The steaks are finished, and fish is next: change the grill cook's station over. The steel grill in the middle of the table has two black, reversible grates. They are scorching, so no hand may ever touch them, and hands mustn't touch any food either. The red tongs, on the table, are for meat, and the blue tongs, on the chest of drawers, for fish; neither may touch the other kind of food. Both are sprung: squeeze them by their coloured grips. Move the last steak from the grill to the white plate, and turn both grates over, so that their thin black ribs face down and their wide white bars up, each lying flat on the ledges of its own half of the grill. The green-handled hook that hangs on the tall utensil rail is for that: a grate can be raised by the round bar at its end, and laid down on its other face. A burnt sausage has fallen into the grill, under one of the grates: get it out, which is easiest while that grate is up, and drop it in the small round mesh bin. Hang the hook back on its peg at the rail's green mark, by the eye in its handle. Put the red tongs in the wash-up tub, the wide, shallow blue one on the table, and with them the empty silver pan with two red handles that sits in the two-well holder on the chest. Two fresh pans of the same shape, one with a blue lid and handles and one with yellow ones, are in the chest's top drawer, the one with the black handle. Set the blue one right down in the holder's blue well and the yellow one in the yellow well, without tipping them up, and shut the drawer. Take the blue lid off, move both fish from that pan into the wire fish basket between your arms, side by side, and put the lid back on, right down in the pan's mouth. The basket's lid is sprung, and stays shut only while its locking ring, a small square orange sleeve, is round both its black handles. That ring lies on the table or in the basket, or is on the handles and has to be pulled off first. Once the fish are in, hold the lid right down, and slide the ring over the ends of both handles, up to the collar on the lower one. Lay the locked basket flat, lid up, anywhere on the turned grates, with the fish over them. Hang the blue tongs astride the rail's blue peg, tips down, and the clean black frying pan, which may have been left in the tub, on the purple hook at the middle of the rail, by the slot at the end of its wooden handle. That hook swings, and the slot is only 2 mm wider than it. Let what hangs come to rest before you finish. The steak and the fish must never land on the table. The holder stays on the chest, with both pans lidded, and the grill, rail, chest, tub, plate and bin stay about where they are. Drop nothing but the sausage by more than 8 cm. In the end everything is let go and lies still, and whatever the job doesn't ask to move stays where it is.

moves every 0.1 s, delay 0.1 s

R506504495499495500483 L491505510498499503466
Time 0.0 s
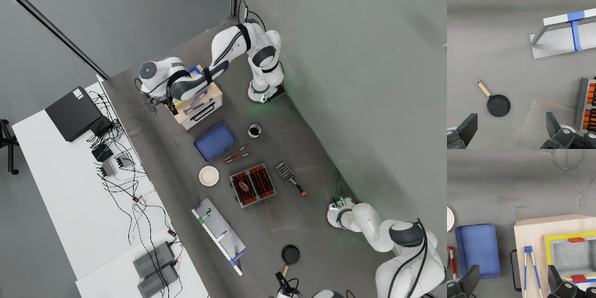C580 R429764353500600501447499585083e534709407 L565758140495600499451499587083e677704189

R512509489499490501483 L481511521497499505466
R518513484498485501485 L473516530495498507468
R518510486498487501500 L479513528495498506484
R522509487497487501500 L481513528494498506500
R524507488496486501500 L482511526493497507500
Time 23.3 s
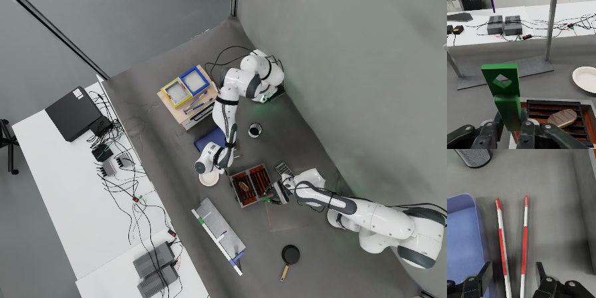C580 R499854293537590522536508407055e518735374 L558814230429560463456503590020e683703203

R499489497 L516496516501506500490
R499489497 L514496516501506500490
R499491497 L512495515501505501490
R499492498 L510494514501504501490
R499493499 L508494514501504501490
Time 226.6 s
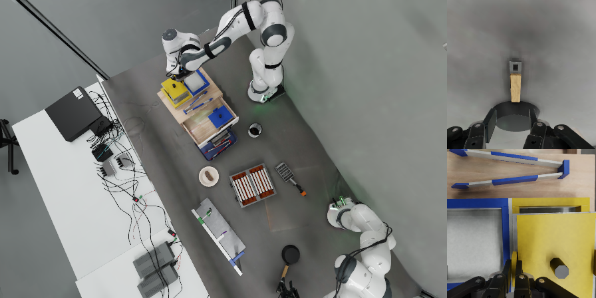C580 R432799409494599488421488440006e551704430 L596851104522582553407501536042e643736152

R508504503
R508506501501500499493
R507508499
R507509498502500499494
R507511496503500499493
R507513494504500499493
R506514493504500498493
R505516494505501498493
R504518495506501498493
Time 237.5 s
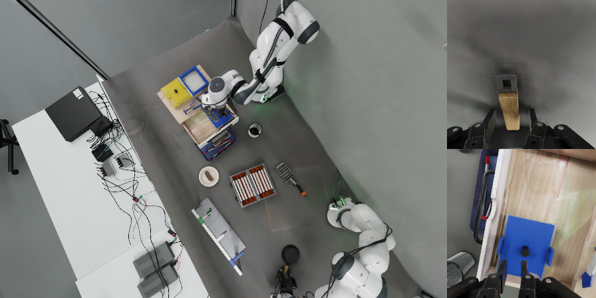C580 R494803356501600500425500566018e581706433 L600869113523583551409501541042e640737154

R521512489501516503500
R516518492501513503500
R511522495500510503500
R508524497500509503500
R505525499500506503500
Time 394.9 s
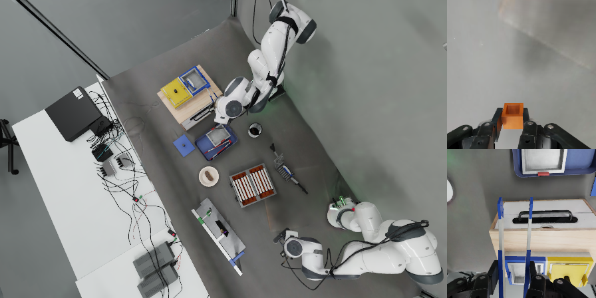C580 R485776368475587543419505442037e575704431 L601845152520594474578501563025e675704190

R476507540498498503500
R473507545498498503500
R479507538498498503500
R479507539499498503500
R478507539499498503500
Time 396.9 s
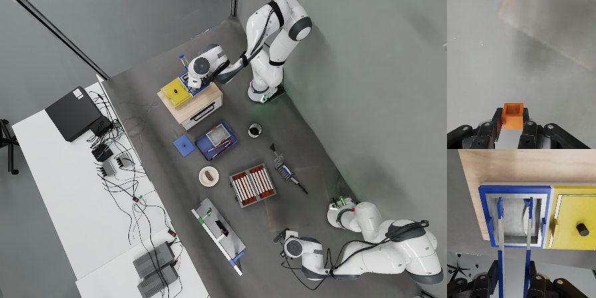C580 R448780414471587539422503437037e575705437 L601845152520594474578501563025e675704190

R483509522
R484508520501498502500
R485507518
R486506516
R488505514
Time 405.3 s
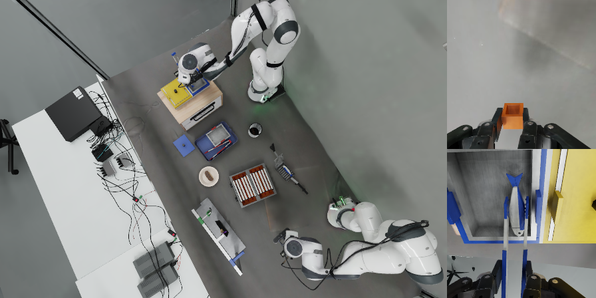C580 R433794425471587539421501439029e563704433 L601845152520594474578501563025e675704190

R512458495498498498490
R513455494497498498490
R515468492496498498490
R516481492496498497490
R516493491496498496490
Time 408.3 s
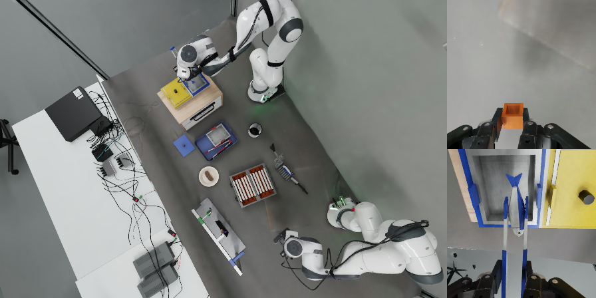C580 R436781424472588538422502437029e568704435 L601845152520594474578501563025e675704190

hold
R510499489
R520498477499501500490
R528497468
R524496473
R525496473500503502490
R526497473500503502490
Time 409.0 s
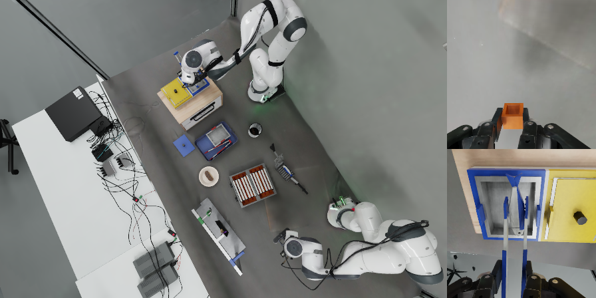C580 R444780415472589537423502436029e571705436 L601845152520594474578501563025e675704190

R529498469500504502490
R522499475500503502490
R523498475500503502490
R524498473500504502490
R528498469500504502490
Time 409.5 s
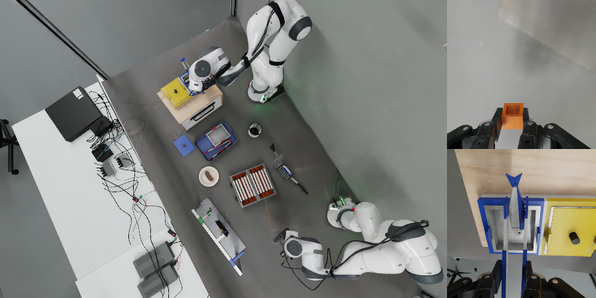C580 R454779404472588538422502437029e575706437 L601845152520594474578501563025e675704190

R521498475500504502490
R522498474500503502490
R523498473499504502490
R527497469499504502490
R521497476500503502490
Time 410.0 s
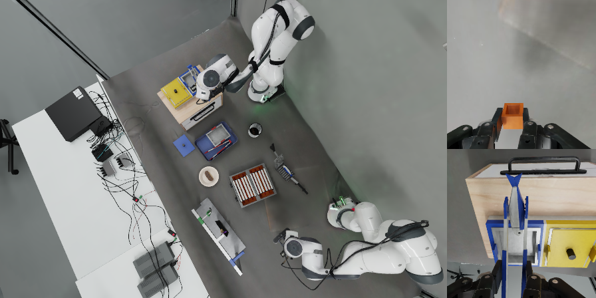C580 R464778392473588538421502439029e576706438 L601845152520594474578501563025e675704190

R522497474500503502490
R523497473500504502490
R526496468500504501490
R519496474500504502490
R518494472499504502490
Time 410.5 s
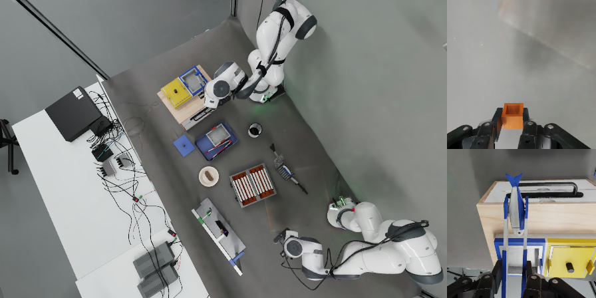C580 R475778382473588539421503439029e577706438 L601845152520594474578501563025e675704190

R519493470499504502490
R522493465499504501490
R516493471500504501490
R517494468500504501490
R517495466500504501490
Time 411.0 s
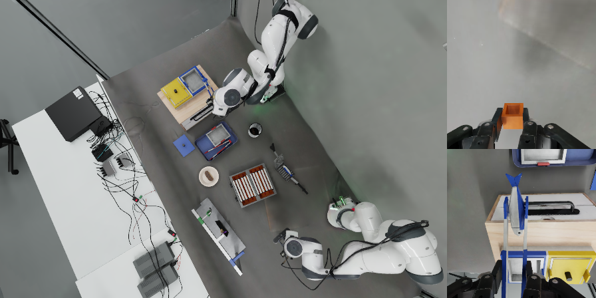C580 R484776372472588539420501440029e578706437 L601845152520594474578501563025e675704190

R520496460500505501490
R513497466501504500490
R514498464501504500490
R515499461501505500490
R519498457501505500490
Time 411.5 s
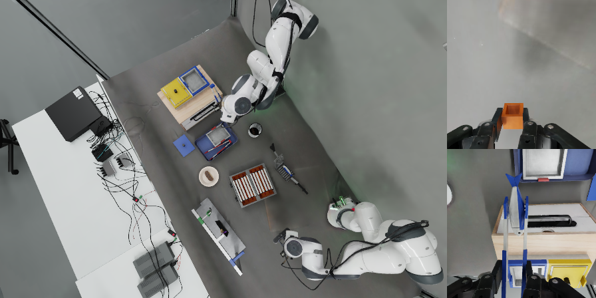C580 R494775363471588539420500440029e577706435 L601845152520594474578501563025e675704190

R513499463501505500490
R514498461501505499490
R516499460500505499490
R520498456500505499490
R514499462501504500490
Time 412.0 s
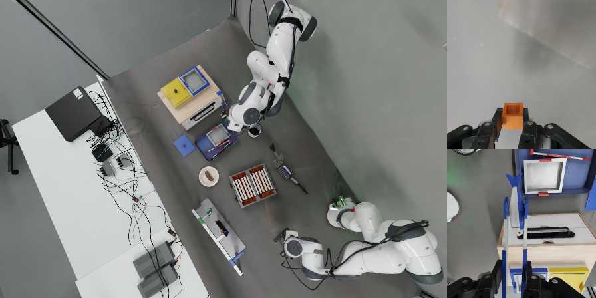C580 R504774351472588539419500442029e574704430 L601845152520594474578501563025e675704190

R516501461501504500490
R517503459501504500490
R521505455500504499490
R514504463500504499490
R515507462501504499490
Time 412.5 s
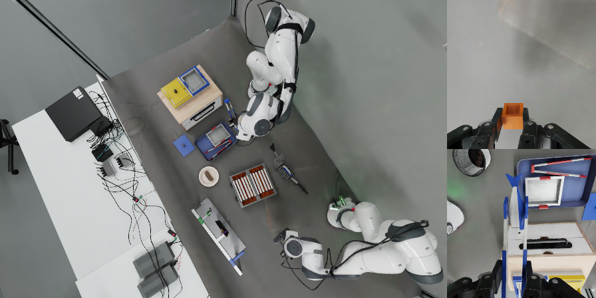C580 R513774340471587540419500441029e570703424 L601845152520594474578501563025e675704190

R516510461501504500490
R521513456501503500490
R515511464500503500490
R516514463
R516517462500502500490
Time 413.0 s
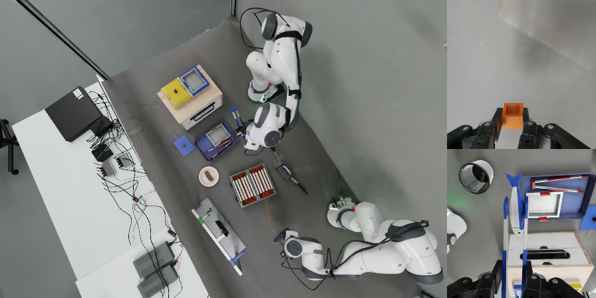C580 R522777330470587540419499441029e566703417 L601845152520594474578501563025e675704190

R520520458
R515517464
R515520462500501500490
R514523461500501501490
R517526457500500501490
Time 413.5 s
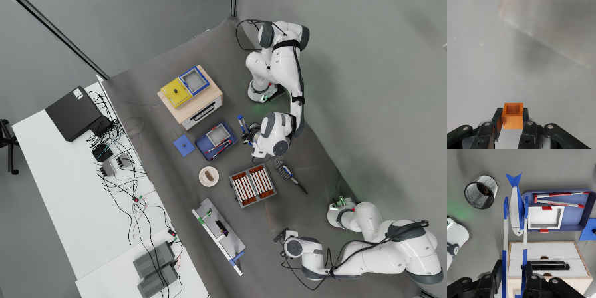C580 R531782322470587540421500439029e563704410 L601845152520594474578501563025e675704190

R511522462
R511524460500500502490
R510524458499499503490
R511527454499499504490
R507523459499499505490
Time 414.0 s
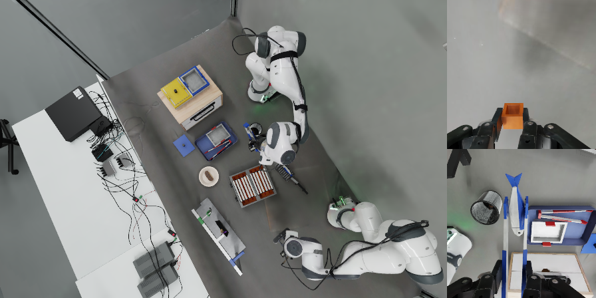C580 R541790313470587540422502437029e559706401 L601845152520594474578501563025e675704190

R508524458499499505490
R509526456499499504490
R513528453499499504490
R508524458499499504490
R510526457499499504490
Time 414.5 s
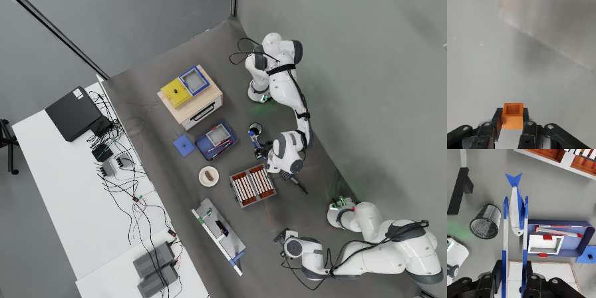C580 R549797303466586539425500434029e556710390 L601845152520594474578501563025e675704190

R511527456499499504490
R514529454499499504490
R510525461499500504490
R511527460499500504490
R512528459500500504490
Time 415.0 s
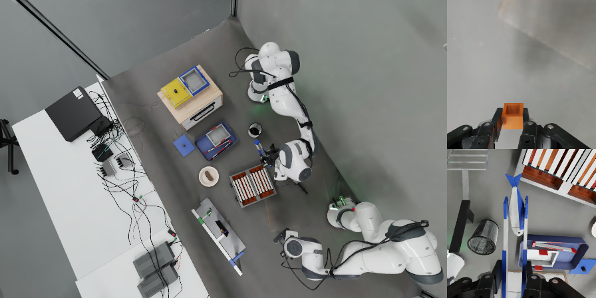C580 R557804294464586537428499431029e555716379 L601845152520594474578501563025e675704190

R515530456500500504490
R510526462500500504490
R511528461500500504490
R511530459499500505490
R514532456499500505490
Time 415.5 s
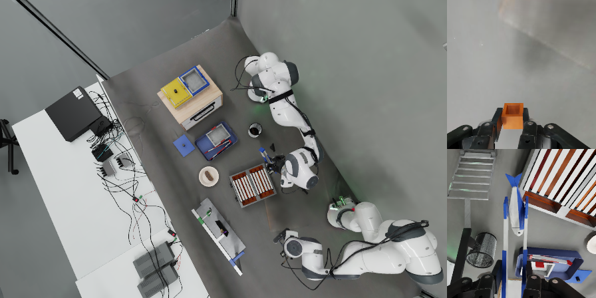C580 R565811284461585535431499427029e557724368 L601845152520594474578501563025e675704190

R510528462499501505490
R511530462500501505490
R512532460499501505490
R515534457499501505490
R509530464499501504490
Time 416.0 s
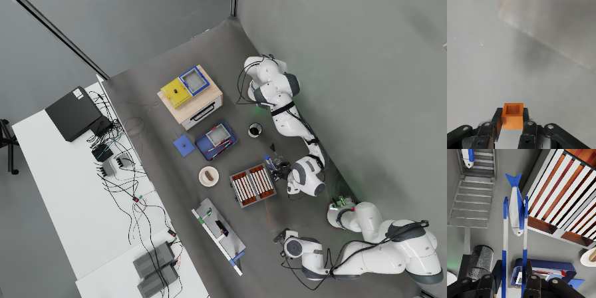C580 R574817274459585534434498425029e562734359 L601845152520594474578501563025e675704190

R514532469499502504490
R518533474499501505490
R512527478499502505490
R517525489499502505490
R521524499498503505490
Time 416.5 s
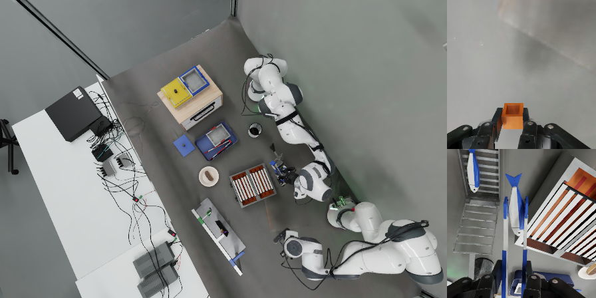C580 R585824269458584533436499423029e569744353 L601845152520594474578501563025e675704190

R513520500498503505490
R517519506498503504490
R521520511499503504490
R515520510499504503490
R515524512499504503490
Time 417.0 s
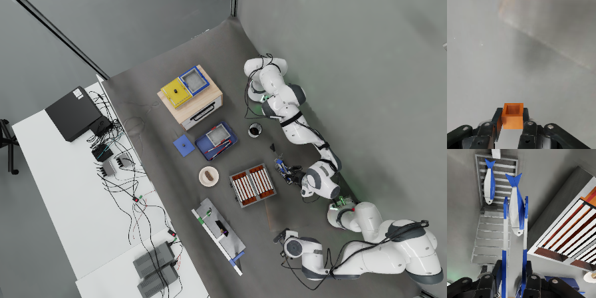C580 R595826273456584533437497423029e573745352 L601845152520594474578501563025e675704190

R514526513499504503490
R509525509499504502490
R503529507498504501490
R498531504498505501490
R494532503498505500490
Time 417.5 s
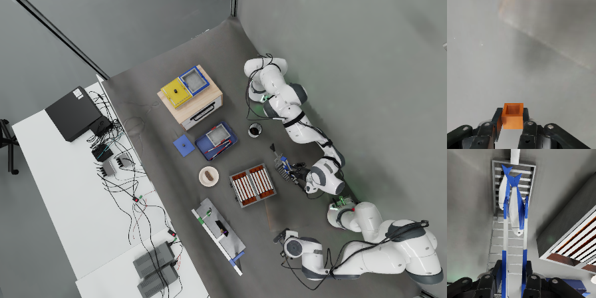C580 R601831277455583532437496423029e574745353 L601845152520594474578501563025e675704190

R492527502498505500490
R491525501498505500490
R491523502498505500490
R492523502498505500490
R492522502499504500490
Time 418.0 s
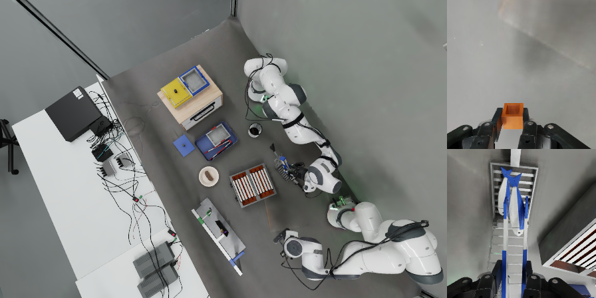C580 R600836278456584532436495423029e573745352 L601845152520594474578501563025e675704190

R493522503499504500490
R493522502498505500490
R493520501498505500490
R493518501498504500490
R493515501499504500490
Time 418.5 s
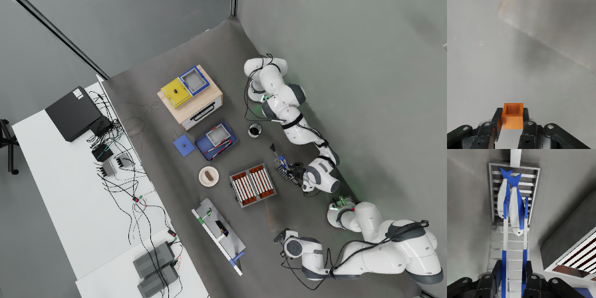C580 R600839278456584532436496424029e572745352 L601845152520594474578501563025e675704190

R494513500499504500490
R494512500499504500490
R494512500499504500490
R494512500499504500490
R494512500499504500490
R494512500499504500490
R495512500499504500490
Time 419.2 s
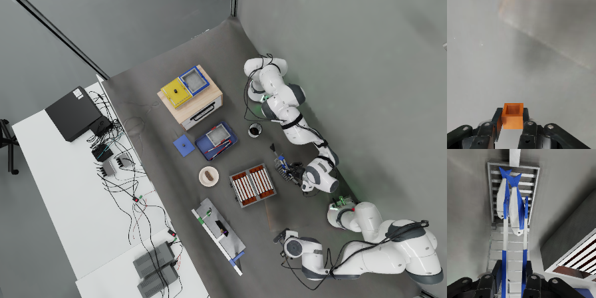C580 R599840278456584533435495425029e571745352 L601845152520594474578501563025e675704190

R497509500
R500506500e502500500
R502504500
R502503499
R501502499
